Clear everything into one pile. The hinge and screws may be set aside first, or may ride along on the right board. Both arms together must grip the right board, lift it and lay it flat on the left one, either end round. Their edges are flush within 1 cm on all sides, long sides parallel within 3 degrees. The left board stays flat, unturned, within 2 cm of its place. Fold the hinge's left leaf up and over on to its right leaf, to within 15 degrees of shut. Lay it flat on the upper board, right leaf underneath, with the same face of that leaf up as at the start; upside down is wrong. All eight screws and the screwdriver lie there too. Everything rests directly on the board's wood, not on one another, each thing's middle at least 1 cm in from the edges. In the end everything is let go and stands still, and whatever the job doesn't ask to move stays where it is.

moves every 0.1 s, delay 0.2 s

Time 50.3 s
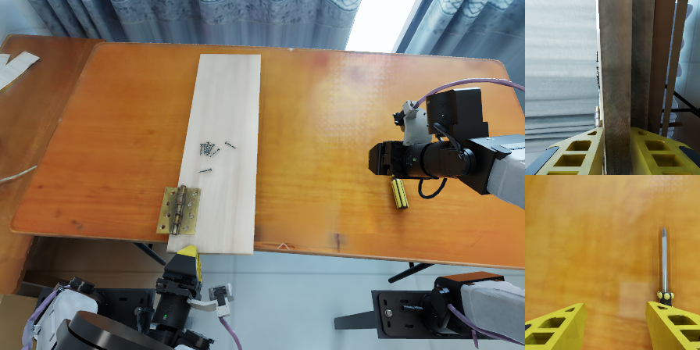C562 R562632328482585550598518506048 L464646285519513597497599487019

R519513474491502492500
R515514476491502494500
R513514477491502495500
R512513478491502496500
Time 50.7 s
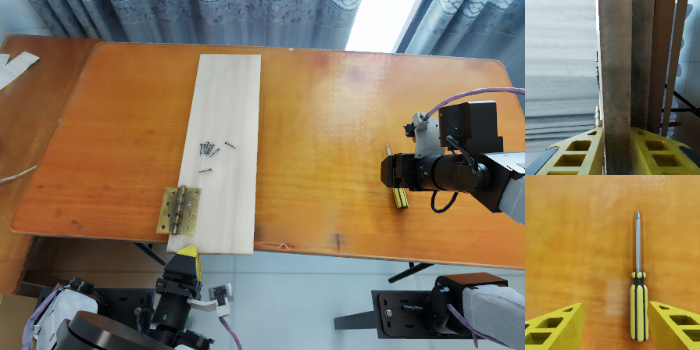C562 R568633323491586550600508505049 L464646285519513597497599487019

R511512480492502496500
R510513481492502497500
R510513480491502497500
R509513481491502497500
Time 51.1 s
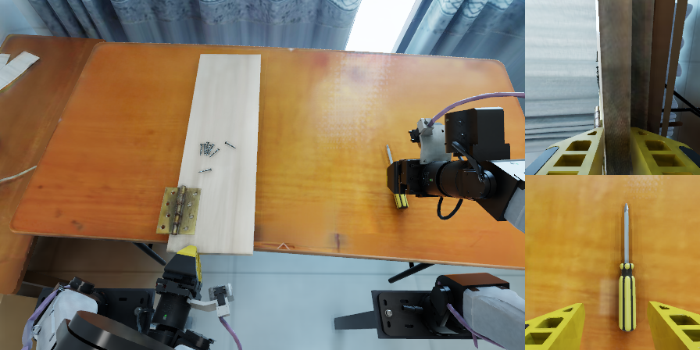C562 R571633320494586550600504505049 L464646285519513597497599487019

R507512483491502498500
R505513485492502499500
R503513486492502500500
R502513486492503500500
